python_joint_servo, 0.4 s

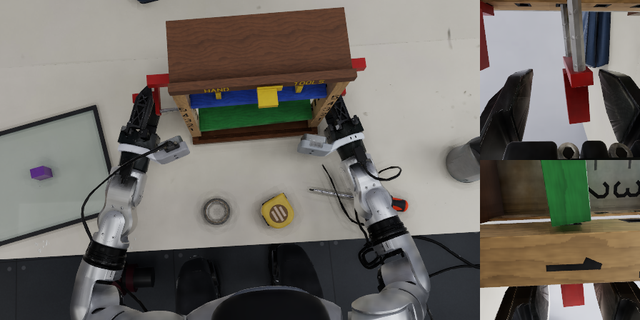R joints -21 -31 18 8 -54 0 -10, 382 -160 73, 97 26 0, 1 -1 100, 34. L joints -19 45 -11 -11 48 5 -5, 380 162 135, 96 -29 0, 0 0 -100, 51. Camera 138 26 831, 17 -1 -99, -8 -100 0
right.servo_j([-0.370, -0.550, 0.317, 0.144, -0.951, -0.002, -0.171])
right.gripper.move(0.034)
left.servo_j([-0.327, 0.781, -0.191, -0.191, 0.837, 0.088, -0.092])
left.gripper.move(0.051)

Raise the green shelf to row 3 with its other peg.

right.gripper.move(0.033)
left.servo_j([-0.158, 0.839, -0.117, -0.300, 0.802, 0.050, -0.051])
left.gripper.move(0.052)
